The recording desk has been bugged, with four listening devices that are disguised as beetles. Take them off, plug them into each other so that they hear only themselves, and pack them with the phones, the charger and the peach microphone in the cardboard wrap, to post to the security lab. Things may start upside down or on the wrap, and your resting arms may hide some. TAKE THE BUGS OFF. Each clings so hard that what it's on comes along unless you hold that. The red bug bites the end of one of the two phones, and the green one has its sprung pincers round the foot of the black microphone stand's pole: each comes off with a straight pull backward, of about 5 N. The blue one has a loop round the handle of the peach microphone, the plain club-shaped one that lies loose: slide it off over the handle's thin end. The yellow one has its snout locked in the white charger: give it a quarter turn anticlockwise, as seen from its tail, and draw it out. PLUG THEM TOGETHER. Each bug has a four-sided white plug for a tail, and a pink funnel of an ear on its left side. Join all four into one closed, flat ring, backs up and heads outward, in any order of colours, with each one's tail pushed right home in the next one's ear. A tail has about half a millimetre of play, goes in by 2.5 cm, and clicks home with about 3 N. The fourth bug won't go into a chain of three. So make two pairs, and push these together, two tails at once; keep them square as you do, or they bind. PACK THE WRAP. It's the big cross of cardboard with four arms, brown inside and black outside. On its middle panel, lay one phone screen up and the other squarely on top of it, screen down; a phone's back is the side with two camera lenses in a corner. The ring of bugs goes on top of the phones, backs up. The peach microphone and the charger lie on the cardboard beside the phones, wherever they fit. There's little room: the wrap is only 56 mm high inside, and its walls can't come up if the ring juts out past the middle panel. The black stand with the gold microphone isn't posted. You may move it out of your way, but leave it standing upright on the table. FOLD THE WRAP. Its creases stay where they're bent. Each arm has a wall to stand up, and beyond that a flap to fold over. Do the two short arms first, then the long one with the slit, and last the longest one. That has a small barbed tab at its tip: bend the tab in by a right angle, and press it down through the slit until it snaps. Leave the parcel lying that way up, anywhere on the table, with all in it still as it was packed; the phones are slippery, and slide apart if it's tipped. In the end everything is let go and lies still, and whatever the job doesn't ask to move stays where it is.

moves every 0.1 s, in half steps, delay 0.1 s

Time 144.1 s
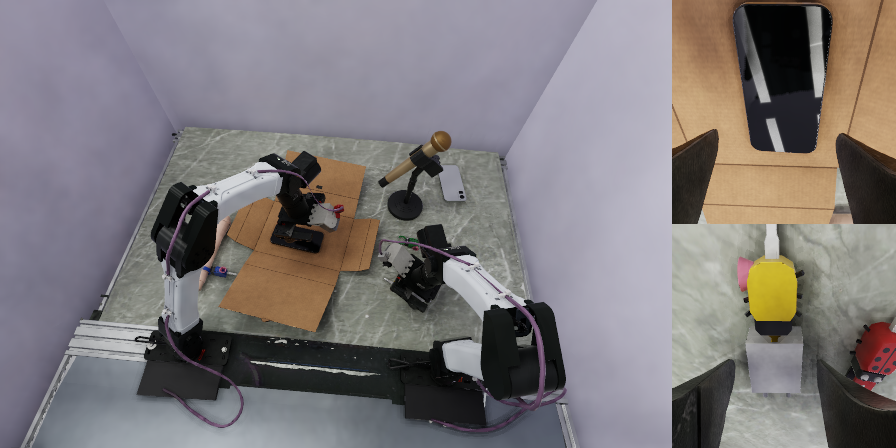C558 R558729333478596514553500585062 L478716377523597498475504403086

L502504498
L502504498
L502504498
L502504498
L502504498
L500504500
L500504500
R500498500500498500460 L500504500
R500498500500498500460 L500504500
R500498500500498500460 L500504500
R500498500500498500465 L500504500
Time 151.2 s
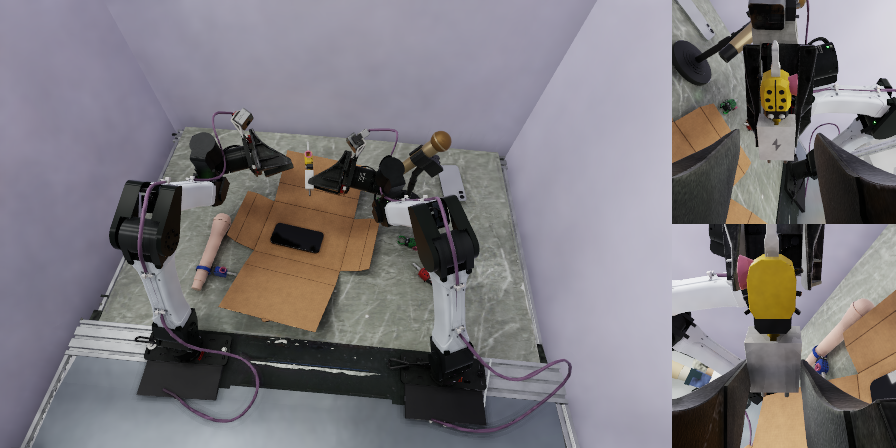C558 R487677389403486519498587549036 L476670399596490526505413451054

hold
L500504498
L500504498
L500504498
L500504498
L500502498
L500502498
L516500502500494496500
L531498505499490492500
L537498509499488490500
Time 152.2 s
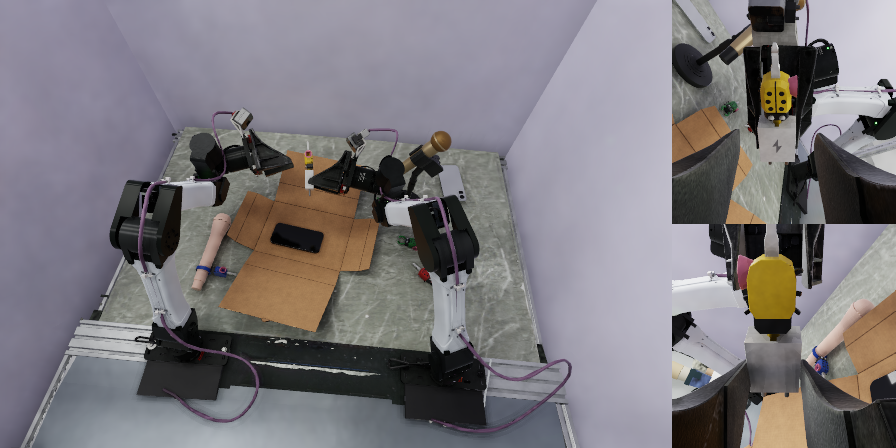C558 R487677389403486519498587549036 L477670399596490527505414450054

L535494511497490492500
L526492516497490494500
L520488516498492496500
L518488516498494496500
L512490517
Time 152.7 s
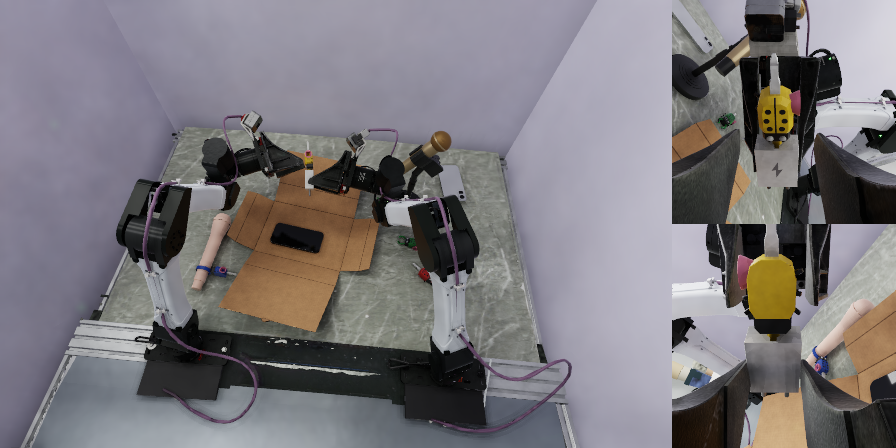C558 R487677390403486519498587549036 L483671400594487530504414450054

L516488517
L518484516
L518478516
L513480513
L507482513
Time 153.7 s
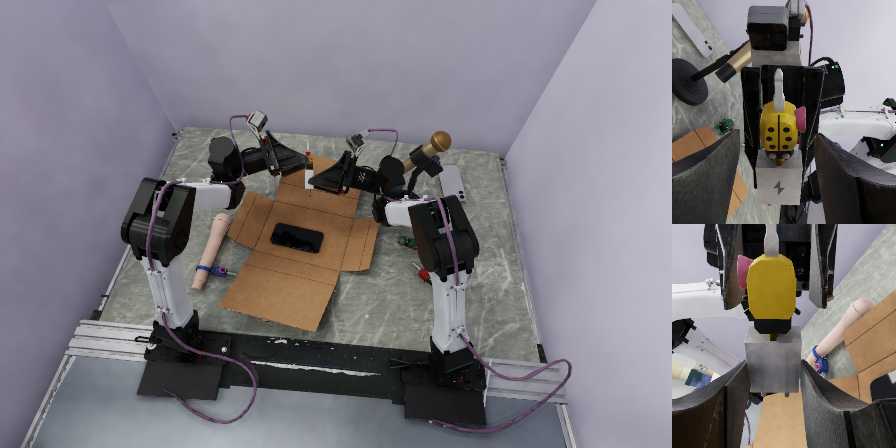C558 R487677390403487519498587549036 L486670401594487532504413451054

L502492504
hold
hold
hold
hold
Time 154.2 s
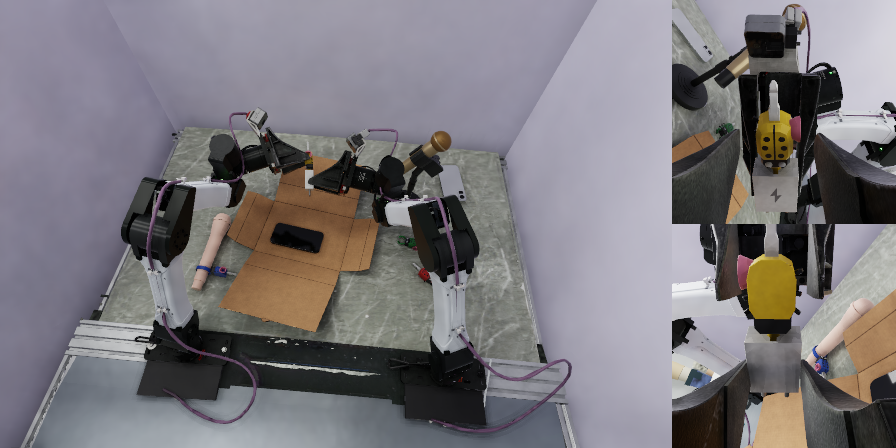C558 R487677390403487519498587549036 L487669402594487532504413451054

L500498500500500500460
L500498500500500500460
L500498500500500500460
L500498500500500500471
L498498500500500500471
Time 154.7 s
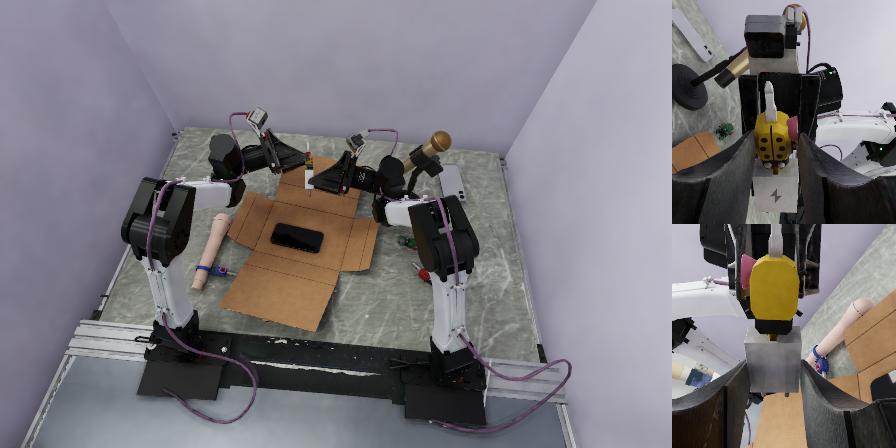C558 R487677389403487519498587549036 L487669402594487532504413451030

L498498500500500500471
R500500500499506486490 L500498500499492512490
R500500500500514474490 L500498500498486526490
R500498498500522462490 L500494498497478536490
R502488496506526457490 L499482494500476542490
R502490496508530453490 L499484494500474546490
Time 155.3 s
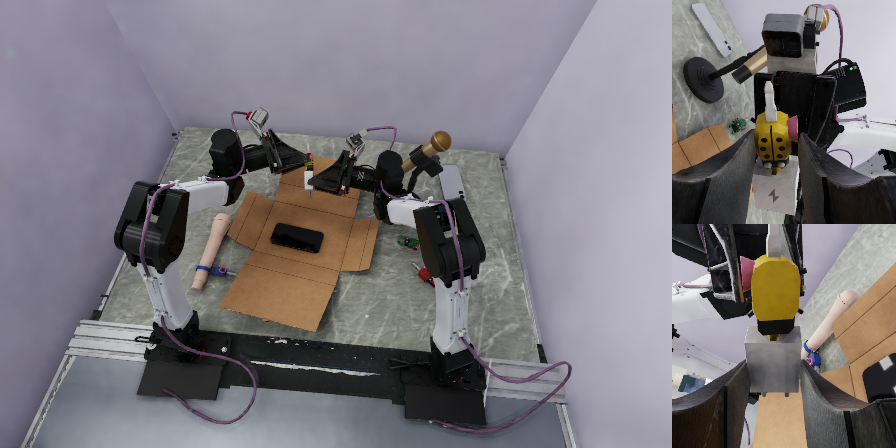C558 R487677390403498524509589546036 L487670403592498538517413454030

R502508498505530449490 L500504498497474549490
R502524498501530448490 L498522498491472551490
R500524498499528446490 L496524498491470551490
R500516496501526446490 L494514497493472551490
R499504494503524447490 L493500495497472549490
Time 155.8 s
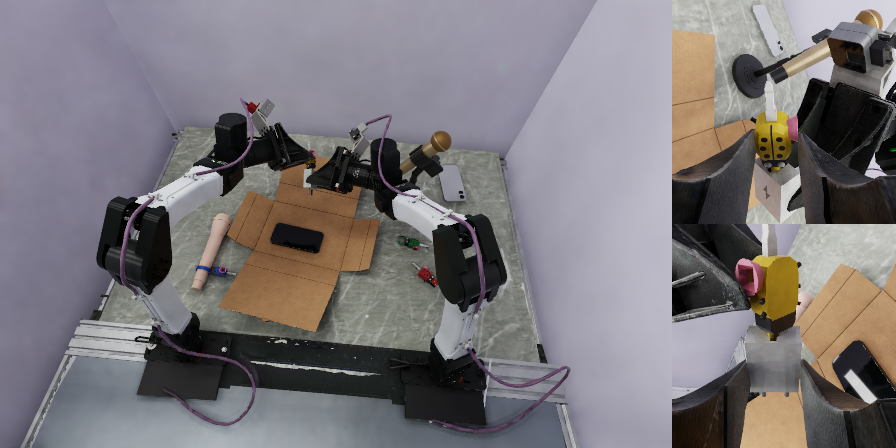C558 R488677390412523541540582541036 L487670403582524551547421462030

R501496492505524447490 L495490492498474546490
R503492492505524449490 L495488492500472546490
R503492492504518461490 L495486490501480532490
R503488492504510476490 L495484492504488518490
R503488492505504487490 L497482492505496506490
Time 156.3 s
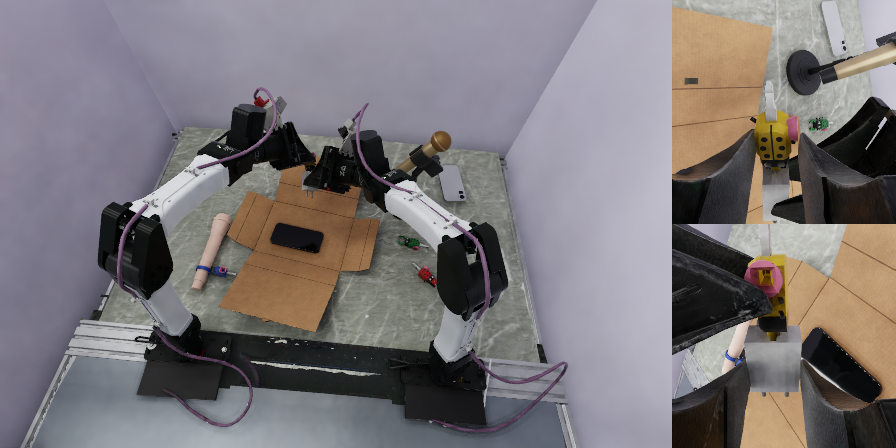C558 R487679390428547551567566534036 L487672403564548561573437473030

R506482495506502495490 L499476494
R506474501510502499490 L500470496508500495490
R504470504510500499490 L502468498508502495490
R505470506510500501490 L501462506508502495490
R505474506510500501490 L500462516508502495490
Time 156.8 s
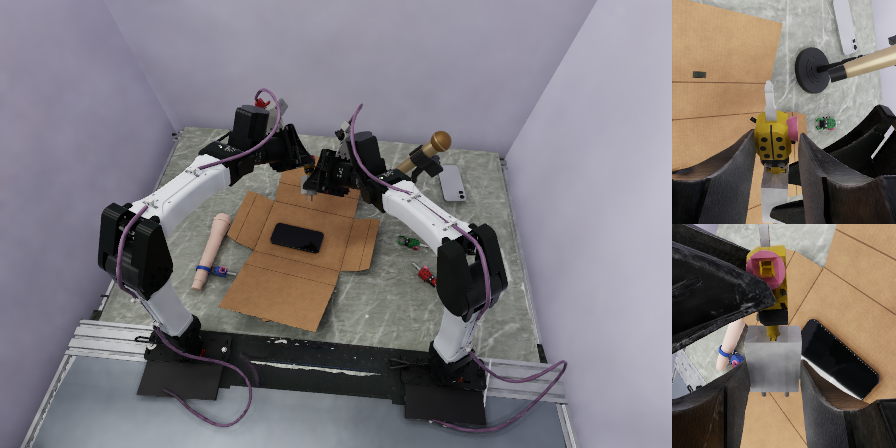C558 R487680388430550551569564533036 L487673403561550561575439475030

R504482504506502501490 L500468520506502495490
R500494502 L500480520
R498504502 L498498520
R498506502 L494512523494502501490
R498506502 L492522525490500503490
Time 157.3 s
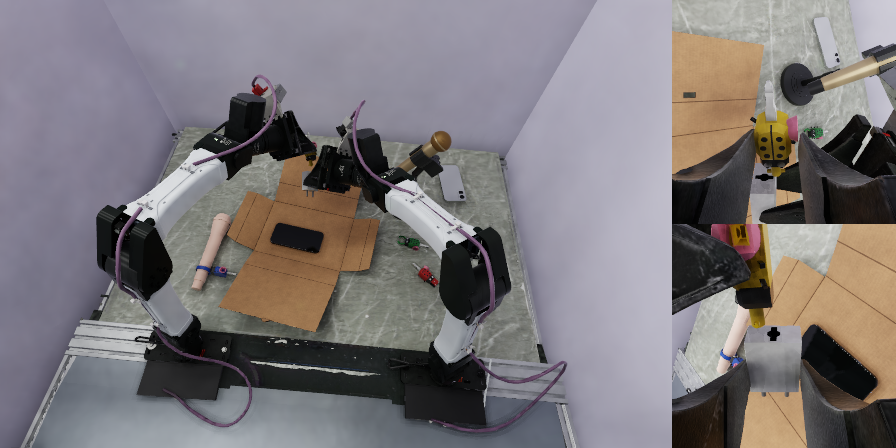C558 R487677389430548553569563535036 L488663405563544564573439470030

R498506502 L490528527490500503490
R498504502 L492532523490500503490
R498506502 L492534517490502503490
R498504500 L493534515490502501490
R498504500 L493532513490502501490
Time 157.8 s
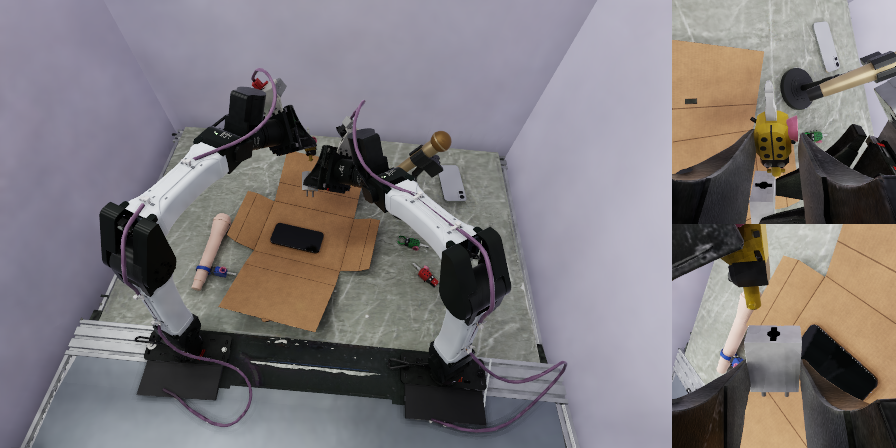C558 R487677389430548553569563535036 L488662407563544564573439470030

R498506500 L493532513492502501490
R498506502 L493532513492500501490
R500506500 L495530511492500501490
R500508500 L497522506
R500508500 L500510500
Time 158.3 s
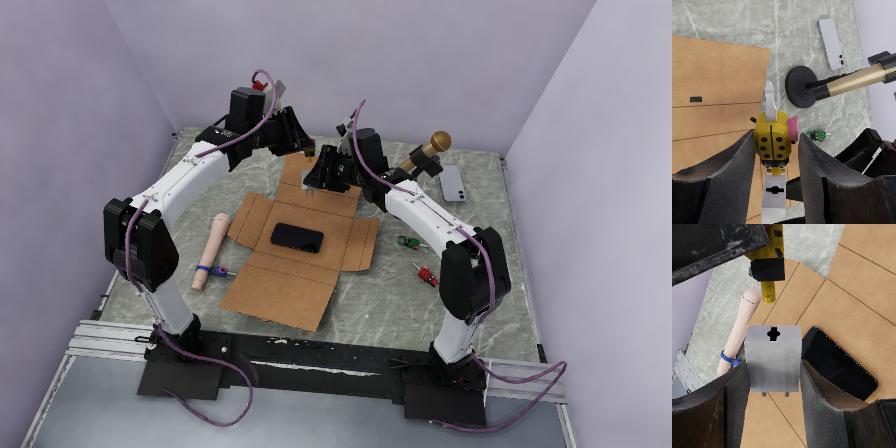C558 R487676389430547553569563536036 L487665409562547563574438472030

R500508500
R500508500
R500508500
R500508500
R500508500
R513508485 L489488509
R527506471 L478478522
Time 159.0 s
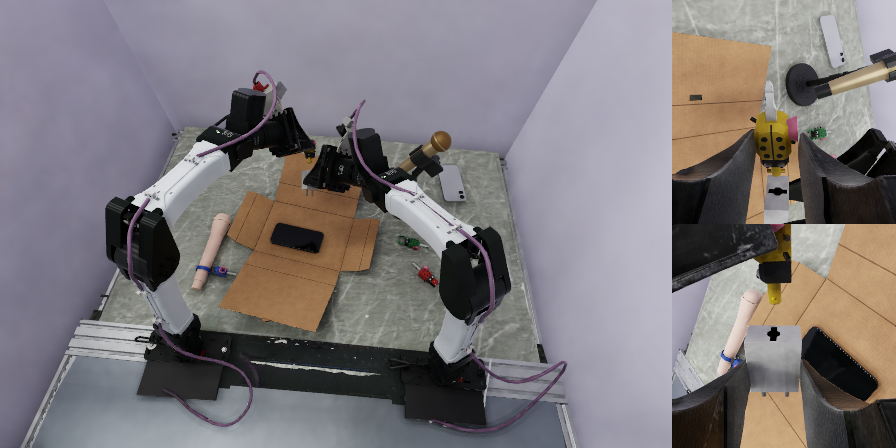C558 R487676389430547553569563536036 L487666409563547562573438472030

R538506456 L469466531
R547488445502500500490 L466462539502502502490
R540474458504500496490 L464480521503508508490
R534478475503502492490 L464498503501512514490
R529510483494504476490 L451522487500520524490
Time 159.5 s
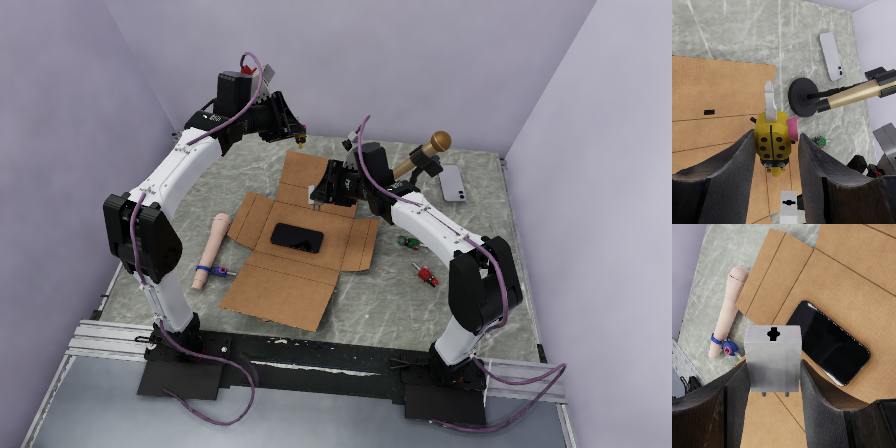C558 R492681382431551551571563533036 L480659415562546564574439472030

R532550481483508463490 L440532482501526532490
R534566479478508456490 L430544484504530538490
R532574481475510452490 L426556487502532540490
R524562480480506460490 L447554487499528534490
R528562477480506458490 L451562489497528534490
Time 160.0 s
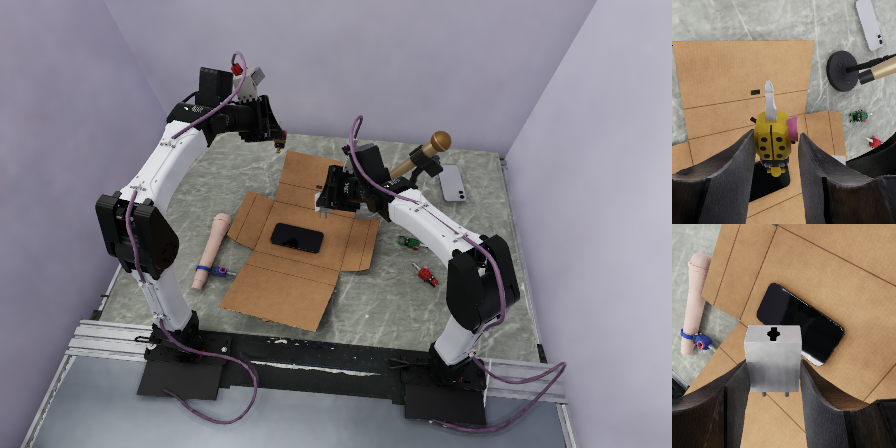C558 R496689380444566549582553523036 L467664414560556557580453462030

R530558477480506458490 L451566489497528534490
R527544483485504463490 L455556490497526530490
R528550481482506461490 L447562495497524532490
R532556479480506458490 L445566497495526533490
R530548481480506460490 L451562497495524531490
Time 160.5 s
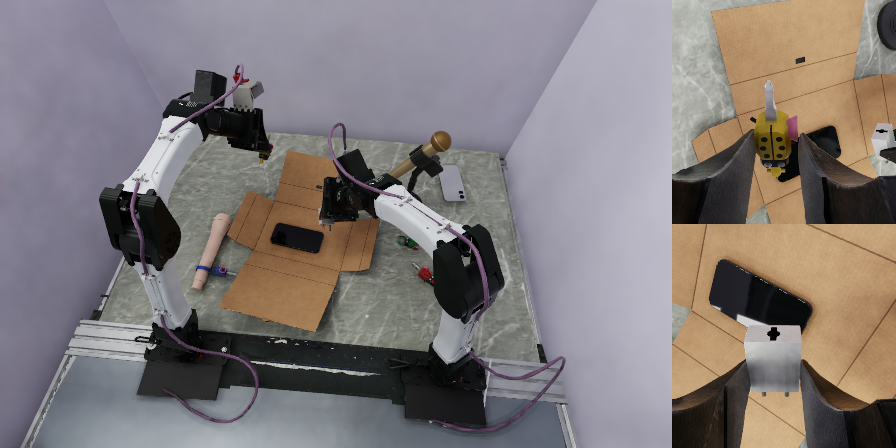C558 R498701377460581543592538515036 L458675414556567549582467453030

R530552479480506460490 L445568497493524533490
R536554475478506458490 L441574495493524535490
R536548475480508462490 L443568497495522535490
R534546475478508462490 L440572498493522535490
R536544475478508462490 L438576500491522537490
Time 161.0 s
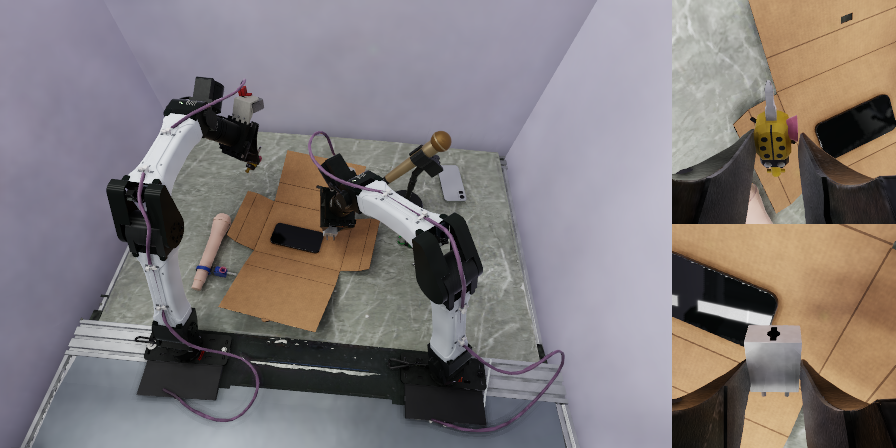C558 R501712376478591534598520509036 L448687414549578540579479443030

R534538475481508464490 L440574500491520535490
R532530477483508467490 L438580498489520535490
R532524475485508471490 L437582494489520535490
R528514477488508475490 L437584494487520535490
R524516482490506479490 L437588492487520533490
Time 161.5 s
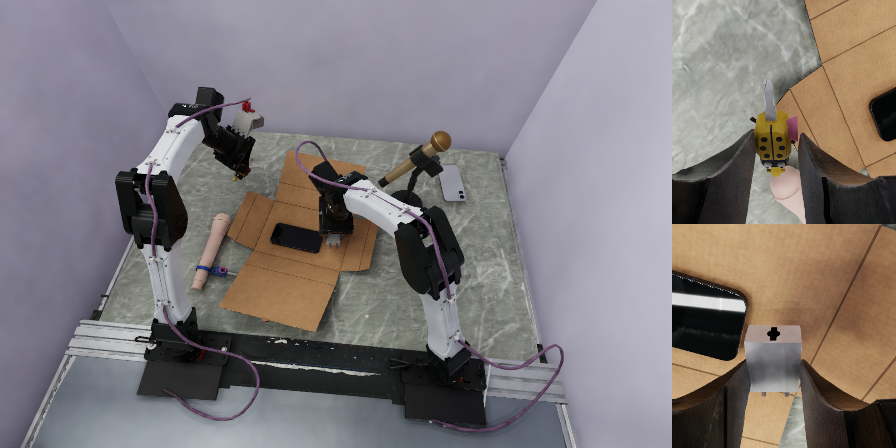C558 R503720374493596527600506505036 L438700416539587532575491434030

R523520484492504483490 L437594490483520534490
R521524484493504487490 L441592487483520532490
R521516486493502489490 L446588483483518530490
R519510486495502488490 L454580480482516526490
R519508486495502488490 L464560477484512520490
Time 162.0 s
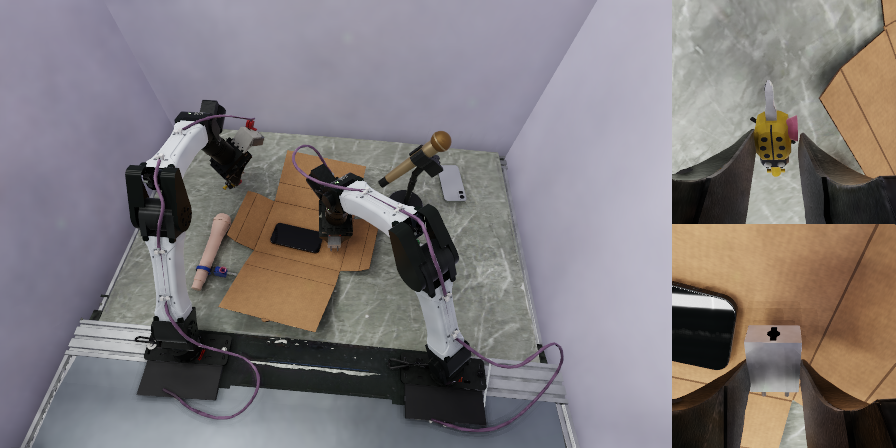C558 R503723373497597525600502504036 L429714417527593524568499427030

R519506486495502488490 L474558478485508515490
R519506486495502490490 L480556478487506511490
R519506486495502490490 L486554477489504509490
R517504484495502490490 L488552479491502507490
R517504484495500492490 L488548481491502507490
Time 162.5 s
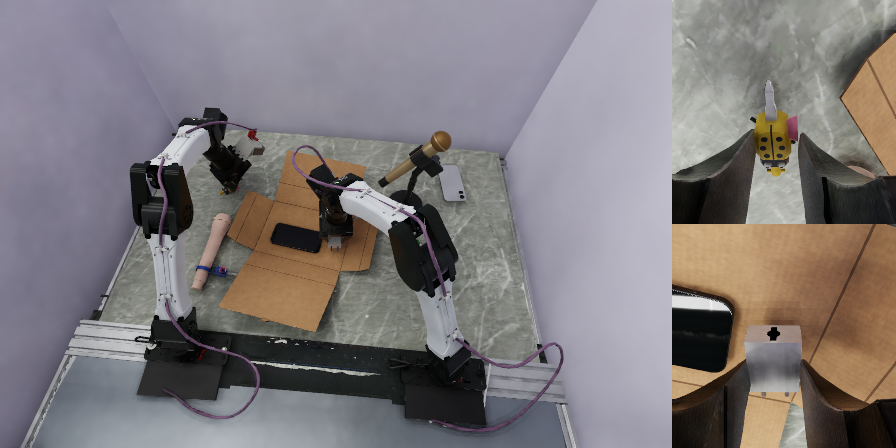C558 R504723373498597525600501504036 L426721416523595520565500424030

R513504485493500493490 L491538485490502505490
R509504489496500496490 L491536485492500505490
R507502493 L492538483490500505490
L492540483492500505490
L492538481490500505490
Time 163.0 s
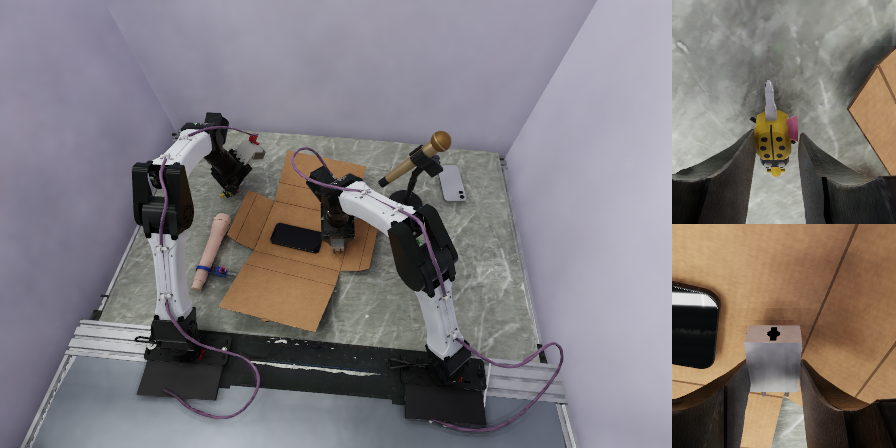C558 R506724372502597523600497503036 L426724416522595520565501424030

L492534481490500505490
L492528481490500505490
L492526481490500505490
L492524479490500505490
L492524479488500505490
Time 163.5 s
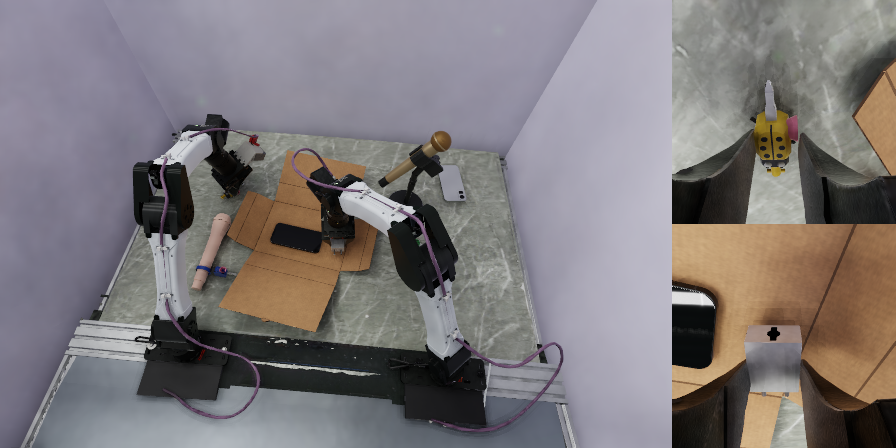C558 R506724371502597522600497503036 L426726417522595520565501424030

L494522478490500503490
R496498500 L495516484492500503490
R496498500 L497506486
L497502490
R498498502 L499502492
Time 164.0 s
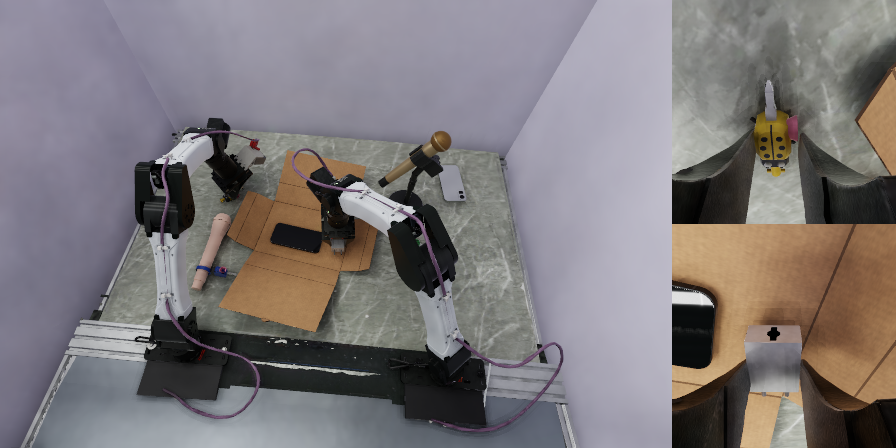C558 R506724371502597522600497503036 L425728415521596518564500424030

R498498502 L499502492
R498496502 L497502494
R496496502 L497502494
R496496504 L497500494
R496496502 L497502494
R496496504 L497500494
R496496502 L497502494
R498496502 L499502494
R498496502 L499502494
R498496502 L499502494
R498496502 L500500496
R498496500 L500500496498500500518
L500500496498500500518
L500500496498500500517
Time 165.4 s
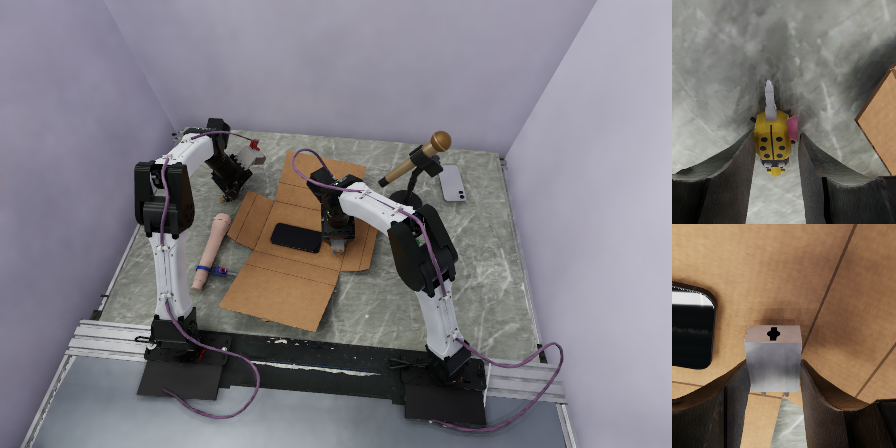C558 R506724371502597522600497503036 L425729414520597517564500424038

L505494510
L507490515506500495500
L508492517506500495500
L507490515506500495500
R494510505 L505486516506500495500
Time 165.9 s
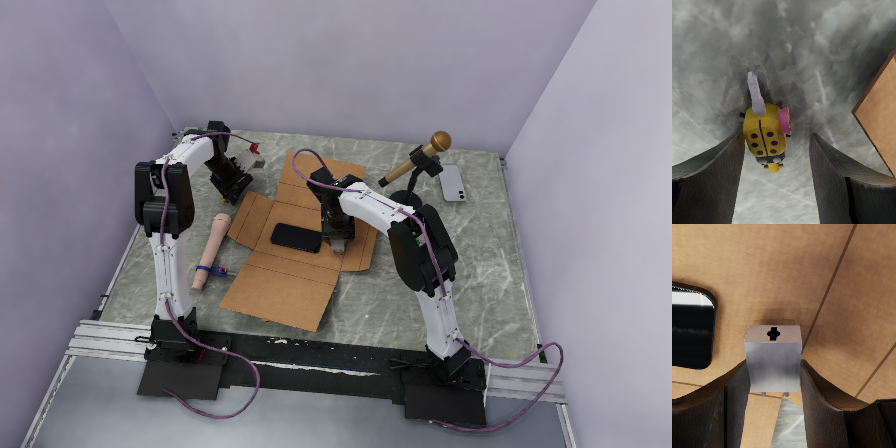C558 R506724371502597522600497503036 L424730412519597514565499424047

R491522507 L505482516506500495500
R491528507 L505472514506500495500
R492534505 L503466512506500497500
R496534500 L503458510
R500536496 L503452510506500497500
R503536492495500494490 L501448510506500497500
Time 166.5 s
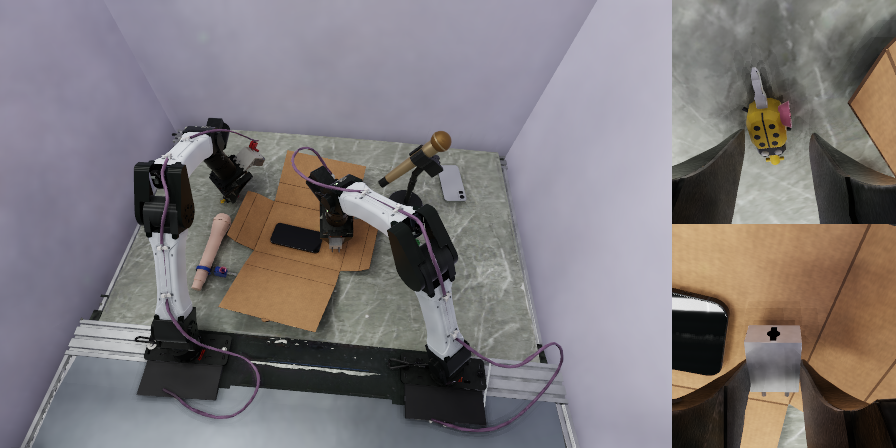C558 R504724373500597526600500503036 L424727413519597514565498424047

R505536489495500494490 L501456510506500497500
R505536489493500495490 L501458508506500497500
R507534489493500495490 L501460506506500497500
R505530491495500494490 L503456508508500497500
R505522493496500496490 L501454510510500497500
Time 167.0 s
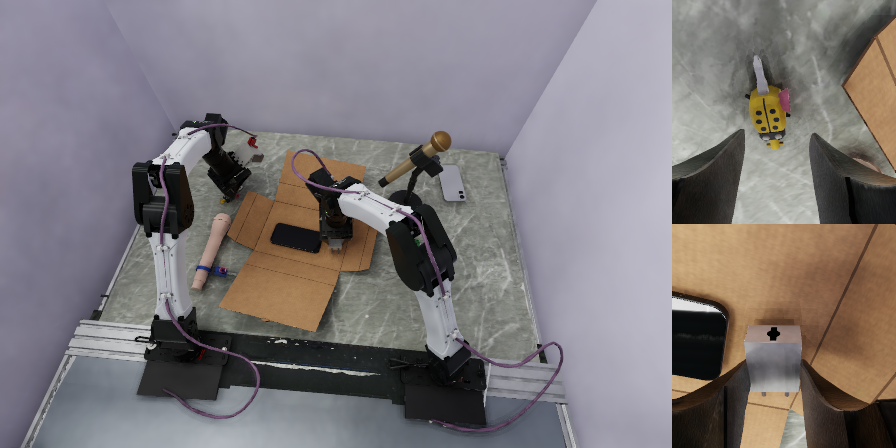C558 R504726373500597525600499504036 L424724412519597513565497424047

R504512496 L501450512510500497500
R502506498 L501452512510500497500
R502506498 L503452514512500497500
R502506498 L503460514512502497500
R502506498 L505464512510502497500
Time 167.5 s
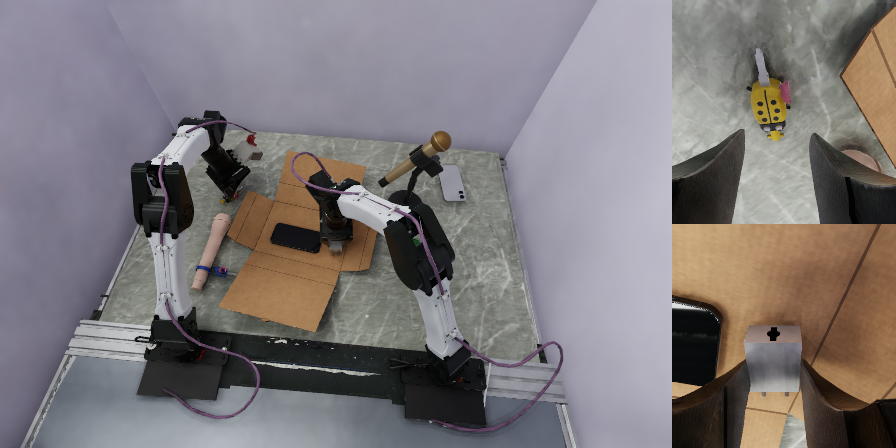C558 R504728372501597524600498504036 L423722412519597512565497424047

R502506498 L505464512512502497500
R502506498 L505464514512502497500
R502504498 L503466514512502497500
R502504498 L503470512510502497500
R502506498 L503480510506500497500
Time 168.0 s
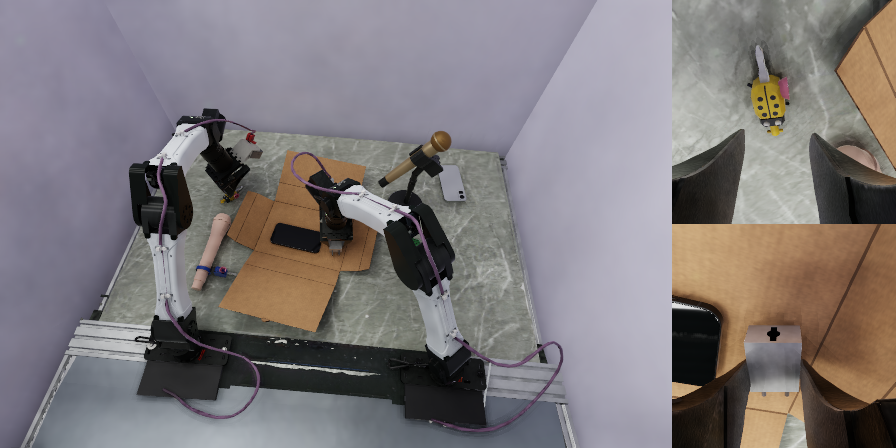C558 R504728372501597524600498504036 L424719412520597514565498424047

R502504498 L501494506
R502504498 L500504500
R502504498 L498510496
R502504498 L498510496
R502504498 L500510496
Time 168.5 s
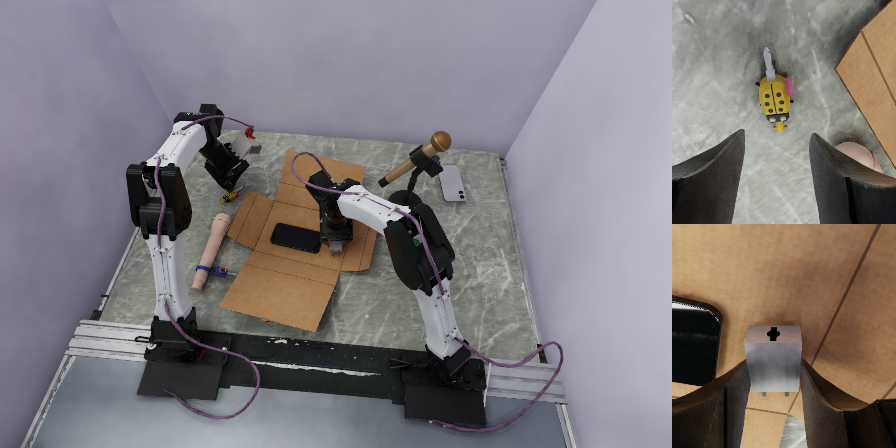C558 R504728372501597524600498504036 L424716414521596517565500424047

R502504498 L500510496
R502504498 L500510498
R502504498 L500510498
R502504498 L500510498
R502504498 L500508498
R502504498500500498515 L500508498
R502504498500500498515 L500508498
R502504498500500498514 L500508498
R500494502 L500508498
R498492504 L500508498
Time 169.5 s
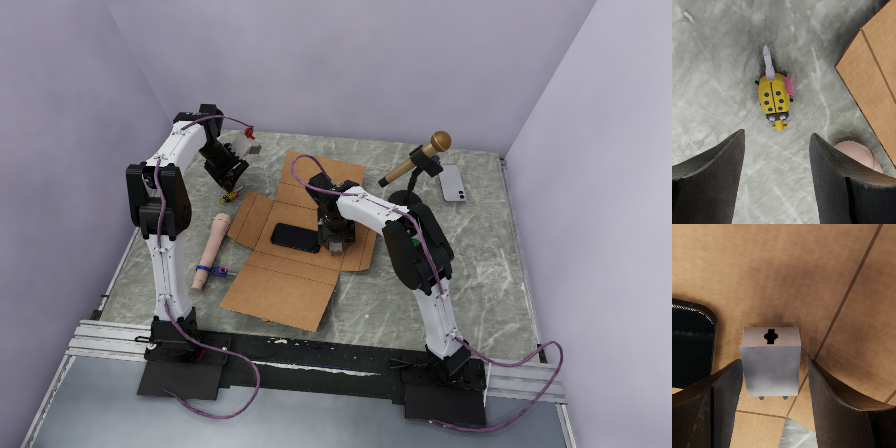C558 R505729372502597523600498504049 L424716414521596517565499424047

R498492504 L500508498
R498492504 L500506498
R498486504 L498486498511500489500
R498482502 L496468496522500478500
R498472502 L493458495531498467500
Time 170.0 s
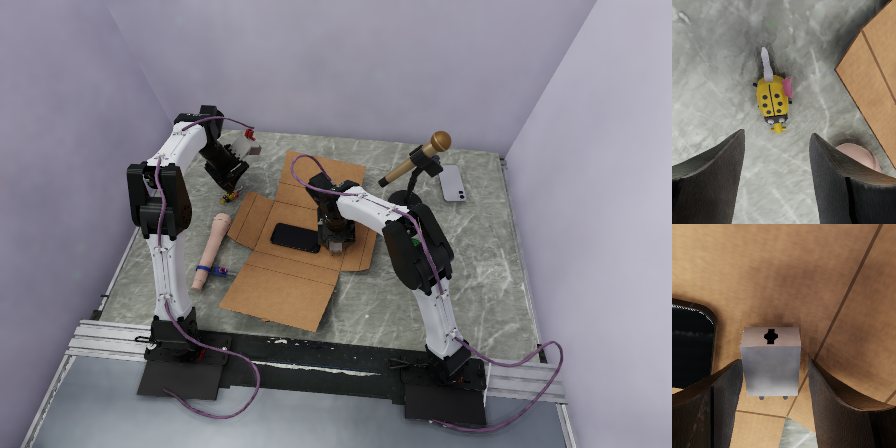C558 R505729372502597523600498504049 L424718412522596515565497424047

R498462502 L493432507545498462500
R500444500 L498424524556500459500
R500424498 L507436528558504456500
R498412498 L509454527558504456500
R496402504506500503500 L508466525556504457500
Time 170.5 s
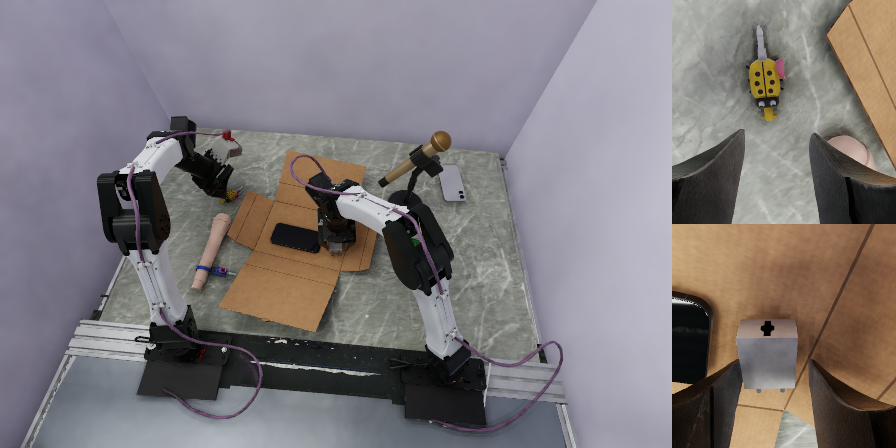C558 R505728370503598521600496504049 L420715408541586531568494427047

R504402504515498509500 L507472528558504456500
R514400503521496512500 L507468529560504456500
R530388499534490519500 L507468531560504458500
R542380500545484526500 L507470531559504460500
R551382505555478529500 L507470531553504467500
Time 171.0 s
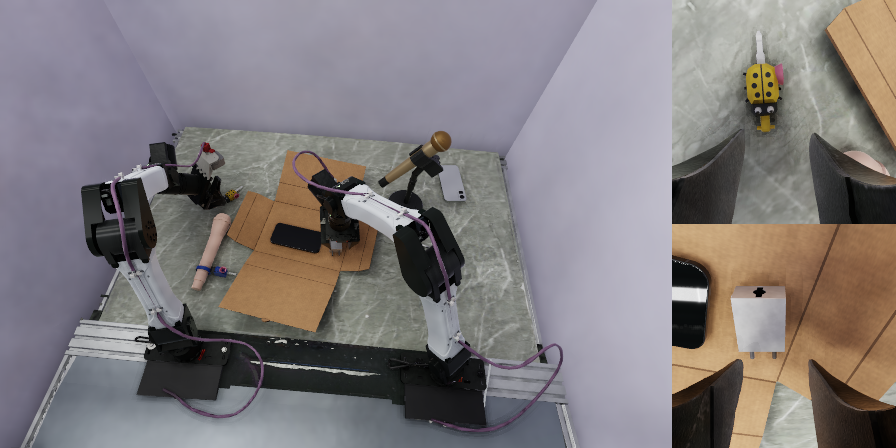C558 R508721367501597524600498506049 L419721406559565548569492428047

R558386517561476530500 L507470531550504473500
R562402522563474530500 L507470529540504480500
R562414522563470528500 L508474523533504485500
R564428516563466524500 L508478517523504490500
R564434516564464522500 L507484509515504493500
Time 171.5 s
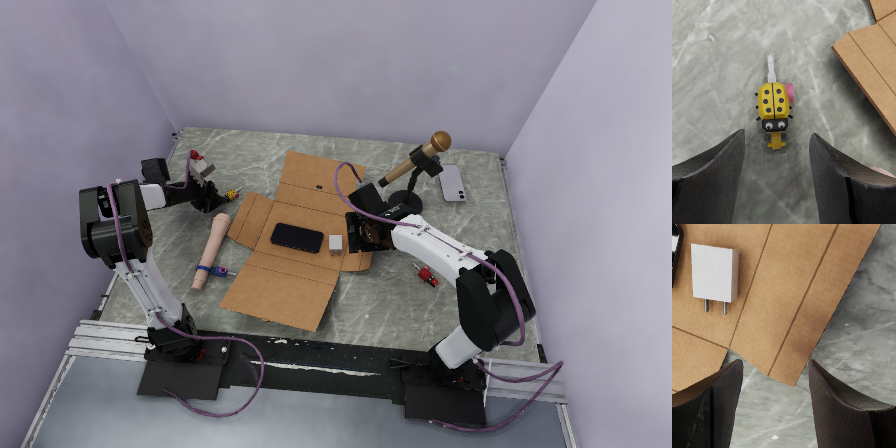C558 R524711361485587547598507518049 L419721409566546560568497427047

R536438523554470517500 L507488505510502495500
R536442523554468515500 L504490504508502495500
R538446521555466513500 L504494500506502495500
R540456514549468511500 L504494500506502495500
R549454507551468509500 L504496498
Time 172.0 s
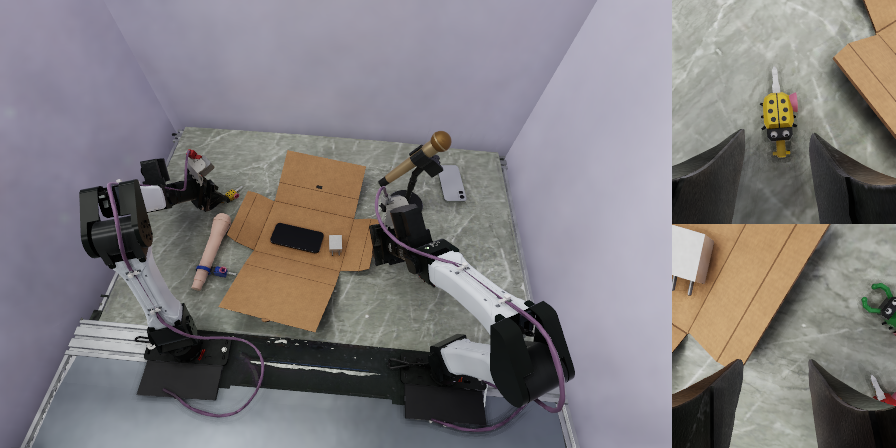C558 R537712358473574561594508532049 L419719410567542561568499427047

R545448514555462509500 L504496500
R545458510551464507500
R551466503547462506500
R546468502547458504500
R554474495546454502500
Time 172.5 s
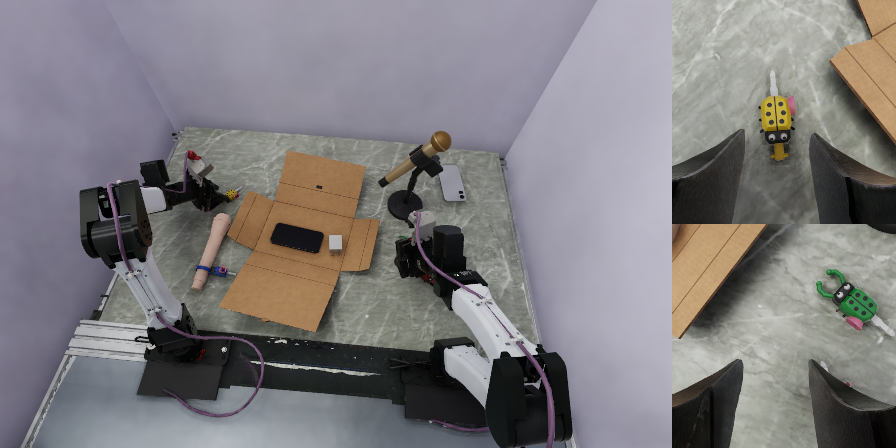C558 R550714355463562569590506543049 L420719410568540562567499426047

R532468499542460500500
R524470498540458502500
R520472496537456505500
R529480493533460505500
R528484493529466505500
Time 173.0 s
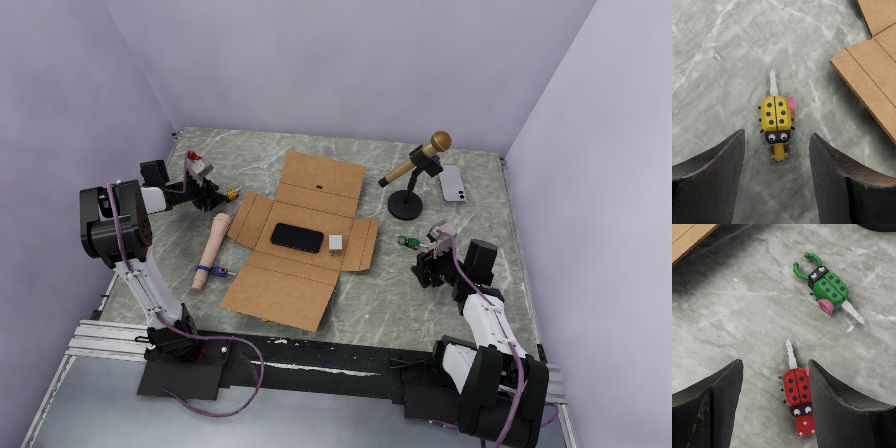C558 R562717353453553570584503554049 L420719410568540562567499426047

R509482489527466506500
R503474494527468508500
R506474495525474508500
R506470499523478508500
R509464507523480506500
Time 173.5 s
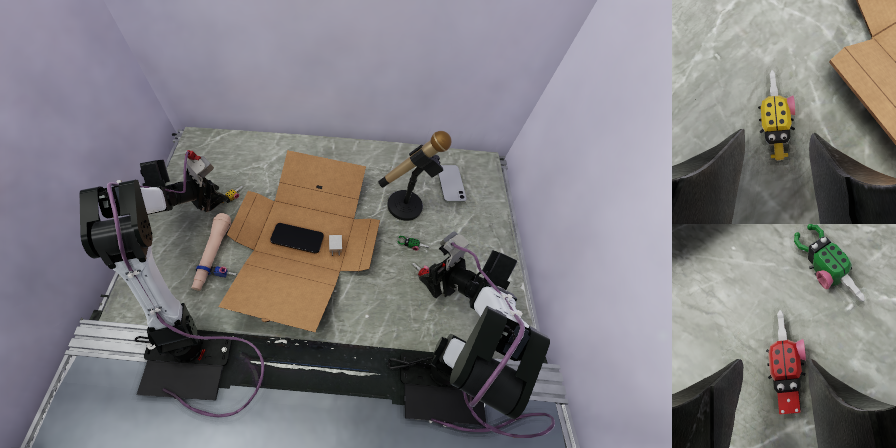C558 R566722348443549566578506562049 L420719410568540562567499426047

R509458513524482504500
R511458513523484506500
R511462509523486508500
R509462511521488508500
R505458514521490506500
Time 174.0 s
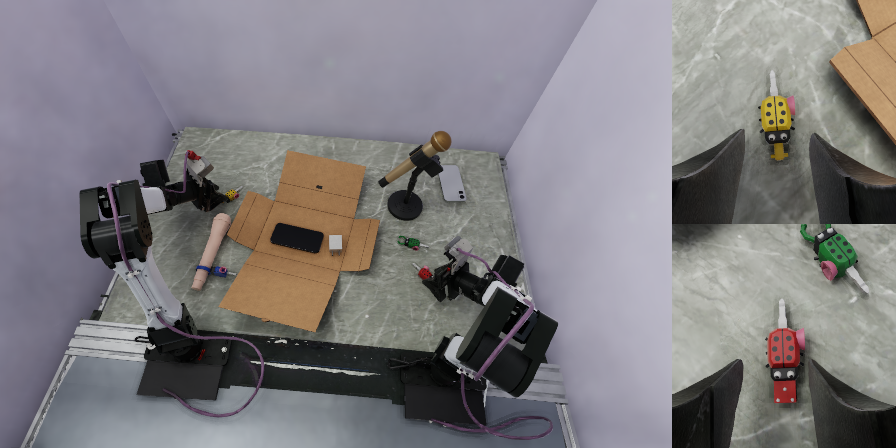C558 R568723347438546564574506567049 L420719410568540562567499426047

R501454516520490504500
R504452520520492504500
R504452520518494504500
R504454520518496504500
R503460516516496504500
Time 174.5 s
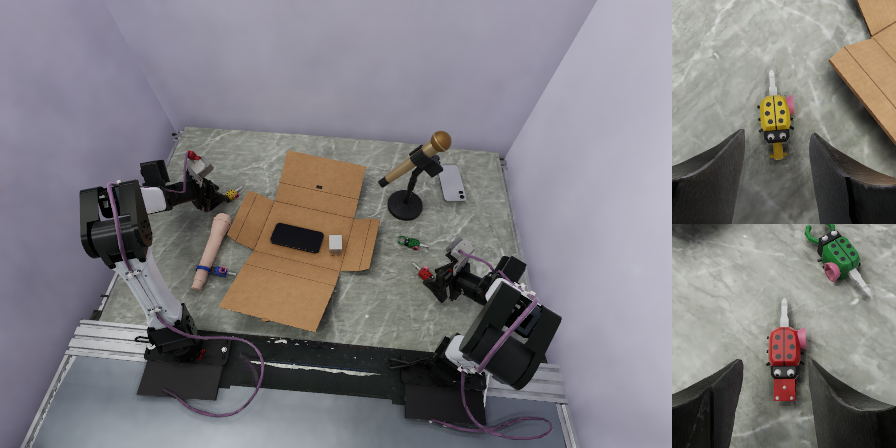C558 R568722347436544563572505569049 L420719410568540561567499426047

R499472510512498503500
R499482506508498503500
R496490502
hold
hold
